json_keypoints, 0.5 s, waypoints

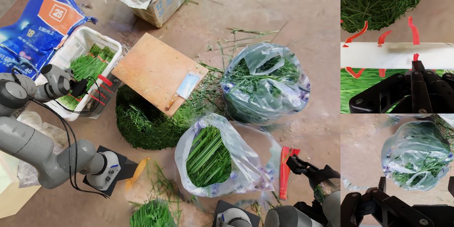R 344 -446 788, 48 -1 -88, 0 100 -1, 88. L 363 778 376, 0 0 -100, -98 19 0, 1. Camera 213 -133 1444, 19 25 -95, 37 -91 -17
{"right": {"points": [286.3, -445.4, 892.8, 344.2, -500.2, 788.2, 344.0, -392.7, 787.1]}, "left": {"points": [362.9, 777.9, 495.6, 352.7, 779.9, 375.6, 373.2, 775.9, 375.6]}}

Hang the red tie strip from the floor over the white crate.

{"left": {"points": [362.9, 777.6, 495.6, 342.1, 781.8, 375.6, 383.7, 773.6, 375.6]}}
